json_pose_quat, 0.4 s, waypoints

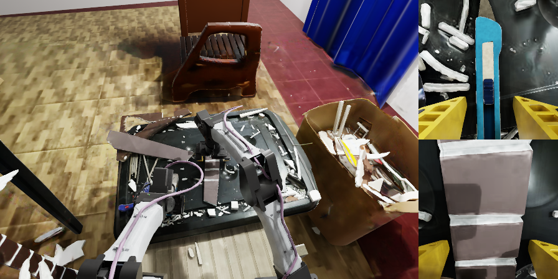R 460 0 13, 13 -2 -99, -6 -100 1, 83. L 276 164 18, 41 -4 -91, -9 -100 0, 48. Camera -59 43 785, 63 -4 -78, -6 -100 0
{"right": {"position": [0.460, 0.000, 0.013], "rotation": [0.006, 0.997, -0.032, 0.065], "gripper": 0.083}, "left": {"position": [0.276, 0.164, 0.018], "rotation": [0.009, 0.977, -0.045, 0.208], "gripper": 0.048}}

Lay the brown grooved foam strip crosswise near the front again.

{"right": {"position": [0.458, -0.002, 0.015], "rotation": [0.004, 0.998, -0.030, 0.057]}, "left": {"position": [0.279, 0.165, 0.015], "rotation": [0.012, 0.976, -0.047, 0.210]}}
